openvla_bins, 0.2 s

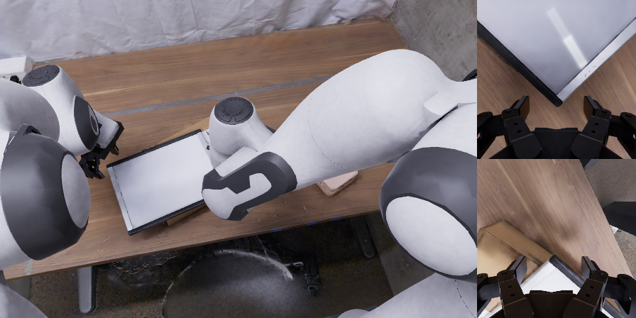R -27 73 891, -5 48 87, -34 81 -47, 68. L -349 11 925, 5 51 86, -34 82 -46, 68. Camera 897, 0 -49 -87

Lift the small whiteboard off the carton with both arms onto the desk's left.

127 129 131 128 128 128 199 129 130 131 128 128 128 199
